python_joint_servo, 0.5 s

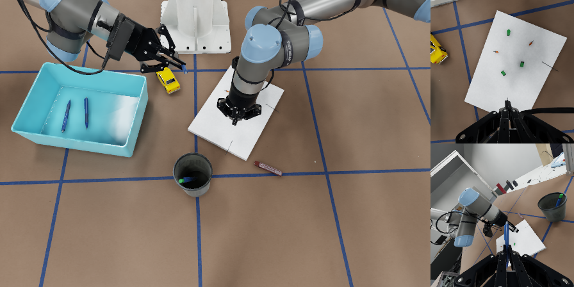R joints 25 -72 103 -16 101 61, 361 -45 227, 21 85 -49, 55 -52 -66, 9. L joints -31 -127 -93 -98 -110 121, 444 109 64, 6 -7 -100, 20 98 -6, 3. Camera 847 -9 802, -41 7 -91, 6 100 5
right.servo_j([0.444, -1.256, 1.798, -0.282, 1.760, 1.056])
right.gripper.move(0.009)
left.servo_j([-0.546, -2.213, -1.624, -1.714, -1.924, 2.103])
left.gripper.move(0.003)

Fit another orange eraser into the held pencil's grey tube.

right.gripper.move(0.000)
left.servo_j([-0.503, -2.133, -1.890, -1.892, -1.696, 1.923])
left.gripper.move(0.000)
